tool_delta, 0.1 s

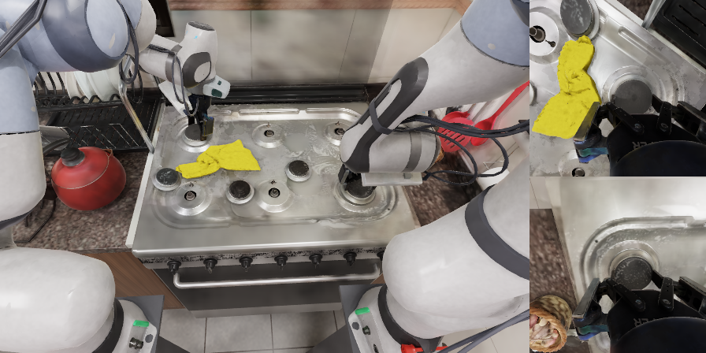R 294 689 474, 0 100 0, -100 0 -6, 79. L -210 700 695, -18 98 -13, -61 -1 79, 79. Camera 719, 2 80 59, 100 -3 0

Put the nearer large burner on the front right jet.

R497499510500501500460 L499504506500501499460
